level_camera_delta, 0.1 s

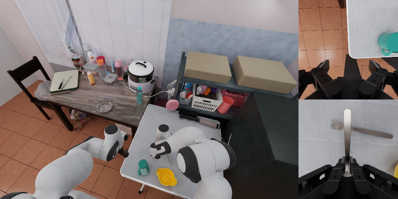R 116 1107 491, 0 100 0, 47 0 -88, 9. L -181 980 398, 0 100 0, 94 0 -35, 85. Camera 1188, 2 72 69, 100 -3 0

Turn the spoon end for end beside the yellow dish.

R440502520501451499491 L500500500
